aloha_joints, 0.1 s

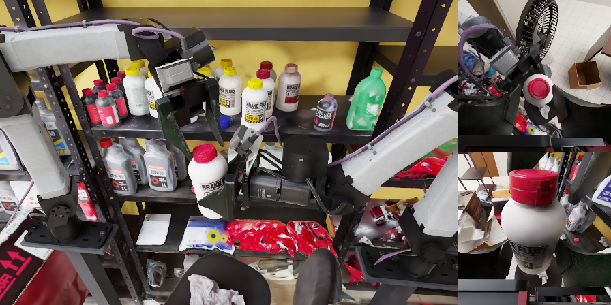R joints 91 87 34 51 11 -1, 28 41 66, 18 98 -5, 98 -18 4, 74. L joints -62 90 90 -67 65 74, 31 49 169, -72 -57 -39, -57 81 -14, 62. Camera -381 -48 460, 80 10 -59, 12 -99 -1
[-1.076, 1.574, 1.572, -1.177, 1.136, 1.290, 0.72, 1.581, 1.527, 0.591, 0.887, 0.190, -0.024, 0.85]

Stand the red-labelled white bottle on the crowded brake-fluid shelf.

[-1.075, 1.537, 1.568, -1.137, 1.139, 1.204, 0.72, 1.594, 1.553, 0.578, 0.951, 0.282, -0.017, 0.37]
